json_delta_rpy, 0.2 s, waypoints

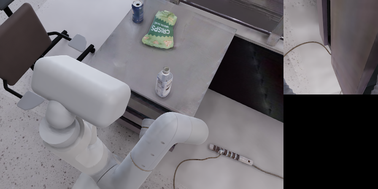R 332 -202 -418, 26 -24 -94, 96 -2 27, 150. Camera -32 -256 970, 37 20 -91, 48 -88 0

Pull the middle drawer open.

{"arm": {"position": {"x": -24.3, "y": 2.9, "z": 5.5}, "rotation": {"roll": 0.3, "pitch": 3.9, "yaw": 0.4}, "grip": 0.81}}
